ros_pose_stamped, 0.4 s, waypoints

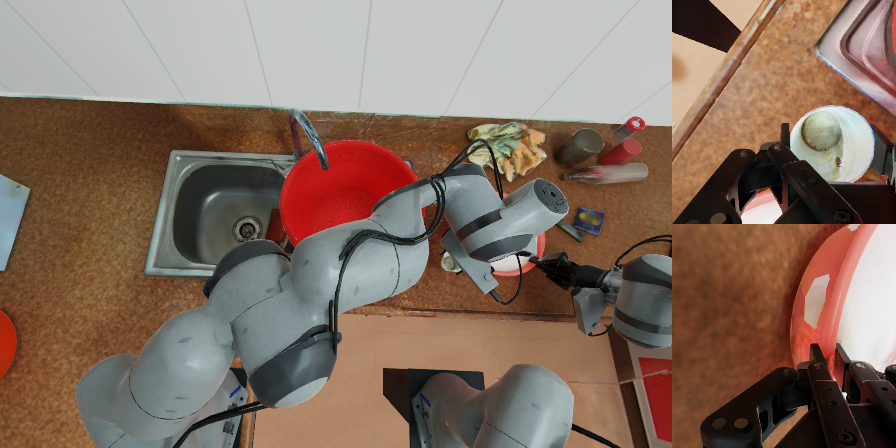R 369 -556 65, 48 51 -71, 49 51 70, 12. L 344 -300 129, -12 15 -98, 80 59 -1, 59. Camera 154 2 950, 32 0 -95, 4 -100 1
right_pose: {position: {x: 0.3689, y: -0.5565, z: 0.0647}, orientation: {x: 0.344, y: 0.858, z: 0.354, w: 0.141}}
right_gripper: {position: 0.0124}
left_pose: {position: {x: 0.3442, y: -0.2998, z: 0.1288}, orientation: {x: -0.449, y: -0.889, z: -0.039, w: 0.085}}
left_gripper: {position: 0.0589}

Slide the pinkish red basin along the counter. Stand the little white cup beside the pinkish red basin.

right_pose: {position: {x: 0.3691, y: -0.5562, z: 0.0645}, orientation: {x: 0.341, y: 0.858, z: 0.357, w: 0.139}}
right_gripper: {position: 0.0005}
left_pose: {position: {x: 0.3570, y: -0.3212, z: 0.0627}, orientation: {x: -0.481, y: -0.871, z: -0.049, w: 0.084}}
left_gripper: {position: 0.0183}
